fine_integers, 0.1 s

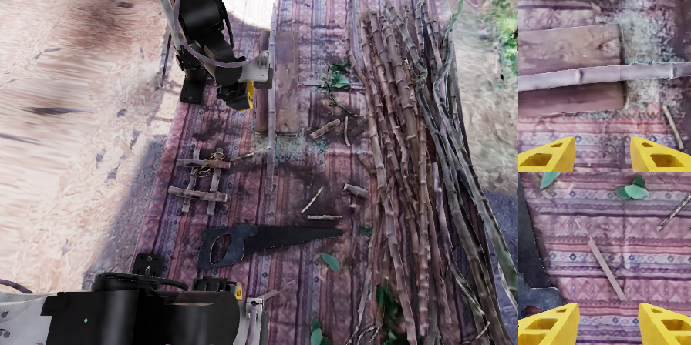R 238 -309 207, 48 -1 -88, 3 -100 2, 38. L 199 173 148, 48 0 -88, 2 -100 1, 35. Camera 274 -247 729, -4 35 -93, 99 12 0
23838,-30882,20729,30291,523,7730,3801,19870,17306,14800,30393,358,7761,3482

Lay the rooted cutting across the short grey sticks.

23854,-30880,20712,30281,516,7707,3832,20050,17531,15206,30327,321,7992,3580
